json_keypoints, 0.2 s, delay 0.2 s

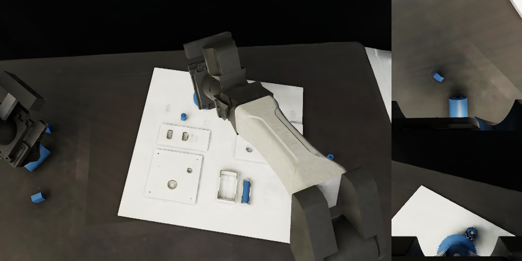R 563 -76 50, 69 21 -69, 30 -96 0, 29. L 446 323 56, 32 -27 -91, -68 -74 -1, 53. Camera 154 -14 735, 42 -4 -91, -7 -100 1
{"right": {"points": [480.3, -102.0, 133.0, 556.2, -53.1, 50.3, 570.6, -99.8, 50.3]}, "left": {"points": [408.3, 355.4, 165.4, 421.6, 295.8, 55.9, 470.7, 349.3, 56.8]}}

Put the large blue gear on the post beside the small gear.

{"right": {"points": [485.2, -99.6, 125.2, 563.1, -56.7, 42.5, 574.1, -93.1, 42.6]}, "left": {"points": [407.5, 355.2, 137.1, 419.9, 295.9, 27.3, 468.0, 350.2, 27.4]}}
